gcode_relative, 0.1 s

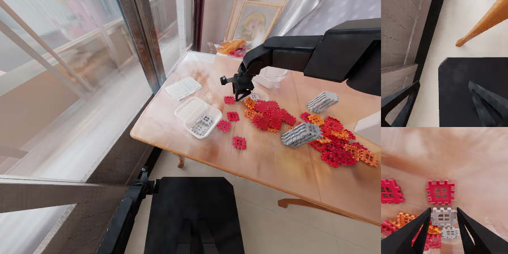R 636 -213 27, -2 -1 -100, 100 0 -2, 52. L 251 265 -295, 30 0 -95, -1 -100 0, 99. Base. Camera 219 24 422, 50 0 -86, 0 -100 0

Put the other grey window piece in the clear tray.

T1 G91 G1 X2.3 Y1.0 Z10.7 A-0.1 B-0.3 C1.4 S40.0
